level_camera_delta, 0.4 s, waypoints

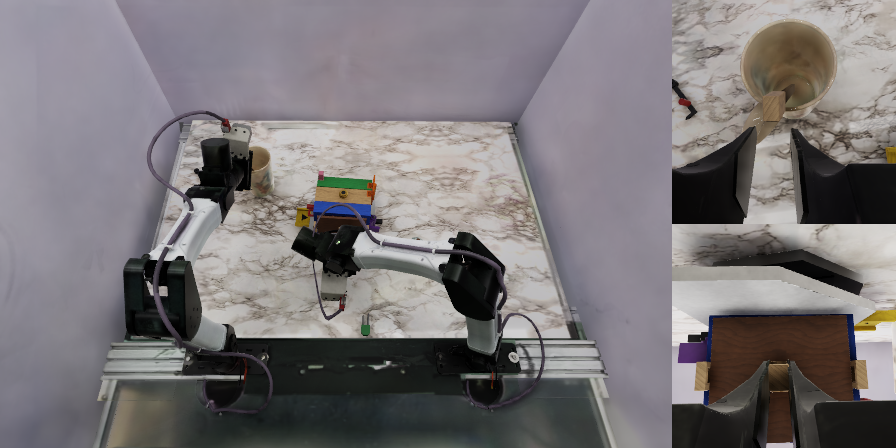R 19 855 442, 4 87 50, -100 1 7, 14. L -240 780 602, 6 50 86, 99 10 -13, 27. Camera 951, 1 87 50, 100 -1 0

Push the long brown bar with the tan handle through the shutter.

R498500502501500501486 L502490506509504491501
